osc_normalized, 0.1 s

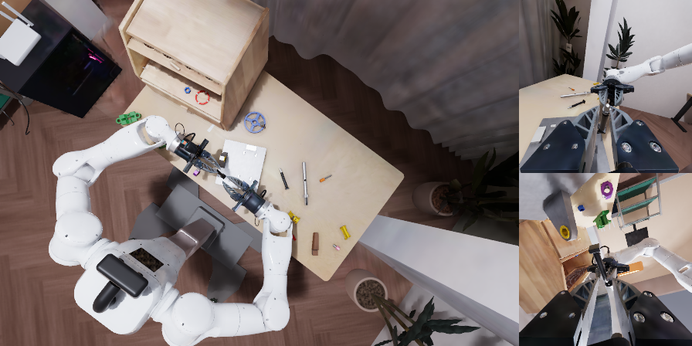R 376 -34 201, 9 99 6, -94 6 32, 22. L 385 29 215, 2 -98 -21, -97 -7 25, 12. Camera 429 -148 1280, 4 3 -100, 58 -81 0

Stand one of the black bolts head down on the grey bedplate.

[0.000, 0.000, 0.000, 0.000, 0.000, 0.000, 0.52, 0.000, 0.000, 0.000, 0.000, 0.000, 0.000, 1.00]
